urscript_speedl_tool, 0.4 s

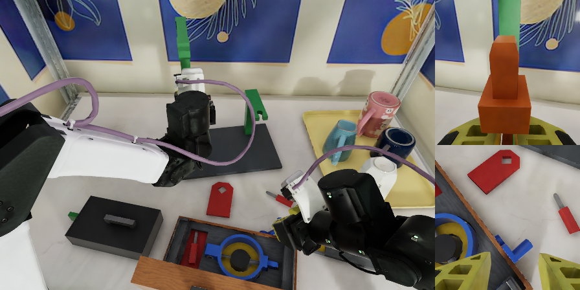R 132 502 281, -45 70 56, 79 1 61, 36. L -73 371 538, -15 2 99, 99 0 15, 8. Camera 606, -1 71 70, 100 1 0

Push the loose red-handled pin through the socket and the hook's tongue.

speedl(in_tool([-0.013, 0.115, 0.006, 0.15, 0.24, -0.13]), a=5) # right
rq_move(154) # right
speedl(in_tool([0.000, 0.000, 0.000, 0.00, 0.00, 0.00]), a=5) # left
rq_move(255) # left
